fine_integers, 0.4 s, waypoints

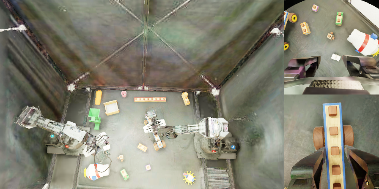R 127 -62 61, 46 17 -87, 38 -92 2, 31. L -74 223 228, -9 -29 -95, -69 71 -15, 51. Camera -219 11 1244, 44 0 -90, 3 -100 2
12680,-6233,6137,-29055,-5846,-7664,3102,-7436,22288,22842,10786,-27190,3508,5129

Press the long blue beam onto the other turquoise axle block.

12105,-6877,4567,-29471,-5822,-7220,0,-7415,22249,22901,10864,-27131,3525,5220
